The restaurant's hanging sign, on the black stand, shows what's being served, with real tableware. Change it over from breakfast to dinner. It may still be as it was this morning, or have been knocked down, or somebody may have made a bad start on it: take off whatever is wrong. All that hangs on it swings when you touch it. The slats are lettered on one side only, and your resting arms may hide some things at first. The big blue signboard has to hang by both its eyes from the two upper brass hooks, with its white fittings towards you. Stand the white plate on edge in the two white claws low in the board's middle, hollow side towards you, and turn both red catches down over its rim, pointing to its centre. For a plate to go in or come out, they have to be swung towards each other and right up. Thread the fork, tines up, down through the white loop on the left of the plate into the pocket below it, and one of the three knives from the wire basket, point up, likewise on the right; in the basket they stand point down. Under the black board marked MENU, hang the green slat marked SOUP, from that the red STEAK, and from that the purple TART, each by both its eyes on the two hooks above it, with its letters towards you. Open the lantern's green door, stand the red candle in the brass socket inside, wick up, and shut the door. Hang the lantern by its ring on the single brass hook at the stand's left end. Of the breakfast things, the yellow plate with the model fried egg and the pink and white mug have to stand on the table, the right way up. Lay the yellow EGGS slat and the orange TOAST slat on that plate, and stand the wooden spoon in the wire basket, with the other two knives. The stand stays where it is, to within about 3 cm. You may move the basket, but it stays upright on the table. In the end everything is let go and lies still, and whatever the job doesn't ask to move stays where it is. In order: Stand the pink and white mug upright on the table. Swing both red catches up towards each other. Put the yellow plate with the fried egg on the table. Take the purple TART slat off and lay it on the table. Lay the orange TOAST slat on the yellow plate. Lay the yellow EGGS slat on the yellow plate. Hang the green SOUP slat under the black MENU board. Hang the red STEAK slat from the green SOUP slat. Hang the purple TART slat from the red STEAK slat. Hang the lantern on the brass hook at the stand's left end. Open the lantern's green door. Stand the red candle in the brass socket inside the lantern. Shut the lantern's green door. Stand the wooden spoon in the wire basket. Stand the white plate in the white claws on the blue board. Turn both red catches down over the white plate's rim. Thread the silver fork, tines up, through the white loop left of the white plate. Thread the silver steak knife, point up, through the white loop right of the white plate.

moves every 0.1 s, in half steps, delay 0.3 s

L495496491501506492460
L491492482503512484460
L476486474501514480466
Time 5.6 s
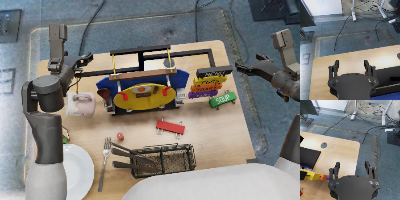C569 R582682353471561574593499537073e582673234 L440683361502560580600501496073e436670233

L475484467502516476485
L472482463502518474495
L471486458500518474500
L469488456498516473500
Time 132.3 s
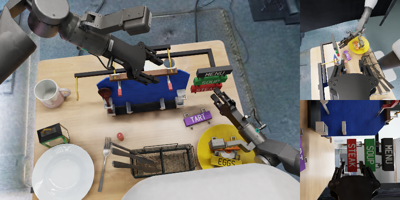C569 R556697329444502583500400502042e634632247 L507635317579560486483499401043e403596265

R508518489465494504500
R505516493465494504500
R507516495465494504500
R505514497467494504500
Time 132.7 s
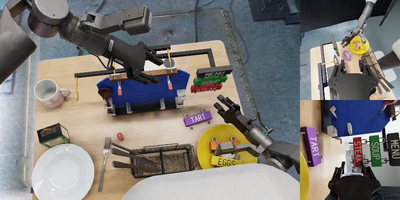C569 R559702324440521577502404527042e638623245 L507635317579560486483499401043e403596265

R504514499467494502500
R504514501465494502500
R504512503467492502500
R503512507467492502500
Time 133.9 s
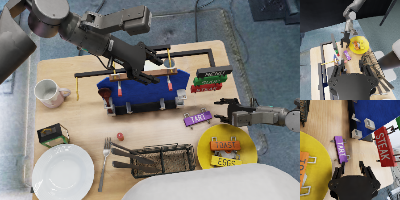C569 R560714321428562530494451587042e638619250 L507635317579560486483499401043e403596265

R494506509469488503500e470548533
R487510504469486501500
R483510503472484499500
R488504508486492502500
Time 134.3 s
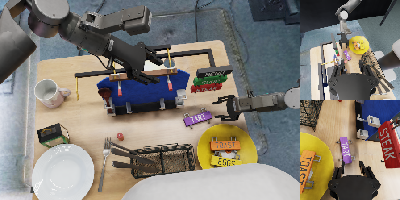C569 R559716320425566504484477596042e633627257 L507635317579560486483499401043e403596265

R491506505492496501500
R489508494490494498500
R482504497490492498500
R488504498492494499500
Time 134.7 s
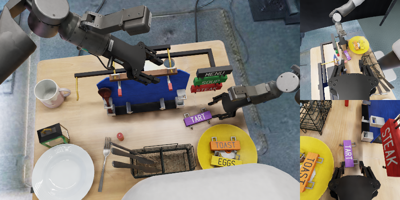C569 R557718320425566489477490597042e627634264 L507635317579560486483499401043e403596265

R494502501
R494502499496496501500
R490502496494494501500
R486504498494496499500e490494521
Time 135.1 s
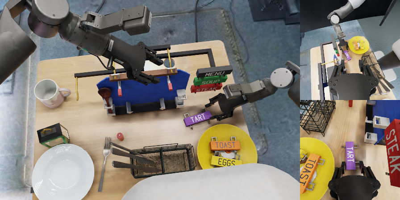C569 R555719319426565482473495596042e624636267 L507635317579560486483499401043e403596265

R492502499e495490517
hold
hold
hold
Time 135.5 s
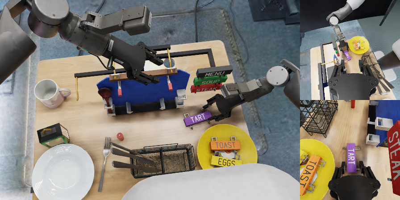C569 R553720318427565478469499595042e622636269 L507635317579560486483499401043e403596265

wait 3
R489510496
R479520492
R482518489
R486516489
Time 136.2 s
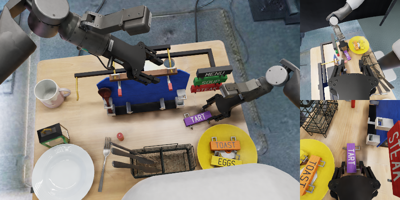C569 R552720319427565478470499595042e622635270 L507635317579560486483499401043e403596265

R485516491500498500500
R484516489
R489512492
R491512492
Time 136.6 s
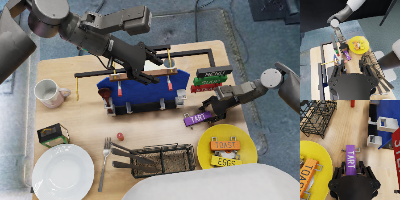C569 R548723317427565478470499595042e621637270 L507635317579560486483499401043e403596265

R491512494e496496510
R491510494e496496511
R491508494
R489508496
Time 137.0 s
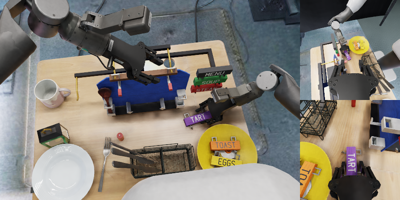C569 R546725316427565477469499595042e620638271 L507635317579560486483499401043e403596265

R492506497
R497506495500498500460
R501504496500500500460
R499502496500500500471
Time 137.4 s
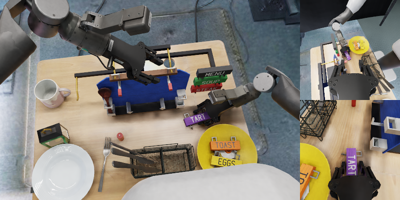C569 R545726316427565477469499595042e619638272 L507635317579560486483499401043e403596265

R501504496500500500471
R501504496500498500471
R501502496
R501504496
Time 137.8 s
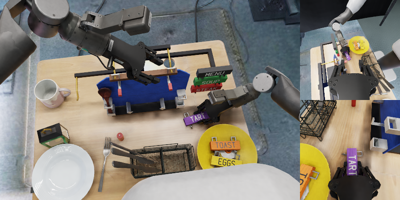C569 R545726316427565478469498595030e619638272 L507635317579560486483499401043e403596265

R501504496
R501504496
R501504496
R501504496
R501504496
R501502496
R502490486
R506476475
R512472488510502504490
R517474505517504507490
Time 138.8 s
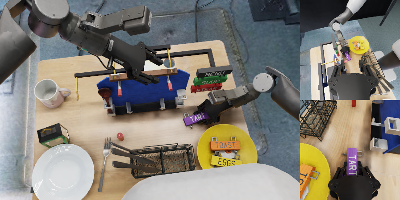C569 R545726315427565477469498595030e620637271 L507635317579560486483499401043e403596265

R524476514525506508490
R525476521531508509490
R524478514535506508490
R519478509537504508490
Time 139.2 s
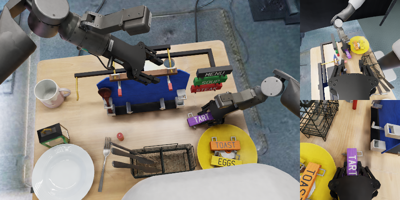C569 R548721315424564487472486595030e626632266 L507635317579560486483499401043e403596265

R511480504535502508490
R508482501535502506490
R502482500537502506490
R500482500537502506490
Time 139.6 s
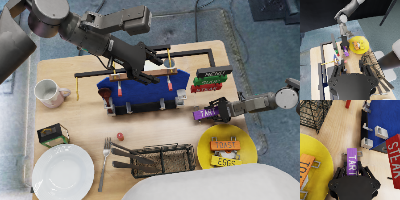C569 R553717319421560507477459588030e632627259 L507635317579560486483499401043e403596265

R498482500535500506490
R498482500535500506490
R498482502537500506490
R498484500537500506490
